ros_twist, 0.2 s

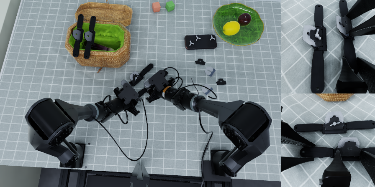R 301 -7 28, 47 45 -76, 69 -72 1, 42. L 249 64 14, 48 -50 -72, -72 -69 0, 24. Camera -4 32 878, 30 1 -95, 5 -100 0

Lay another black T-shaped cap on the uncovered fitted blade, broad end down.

right_twist: {linear: {x: -0.001, y: 0.000, z: 0.002}, angular: {x: 0.00, y: 0.00, z: 0.00}}
right_gripper: {position: 0.039}
left_twist: {linear: {x: 0.000, y: 0.000, z: 0.000}, angular: {x: 0.00, y: 0.00, z: 0.00}}
left_gripper: {position: 0.000}
